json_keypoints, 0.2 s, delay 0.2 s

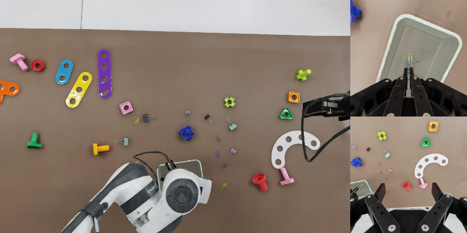R 539 -356 346, -2 1 -100, -8 -100 -1, 88. L 362 -16 52, 0 -1 -100, -87 -49 0, 7. Camera 451 16 883, 15 -3 -99, 1 -100 3
{"right": {"points": [541.3, -357.2, 466.4, 543.2, -302.4, 346.9, 534.9, -409.6, 346.0]}, "left": {"points": [361.5, -15.0, 172.4, 350.3, -22.3, 52.4, 373.4, -9.3, 52.4]}}

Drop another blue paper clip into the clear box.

{"left": {"points": [360.0, -13.5, 170.9, 350.4, -19.2, 51.0, 367.9, -9.3, 50.8]}}
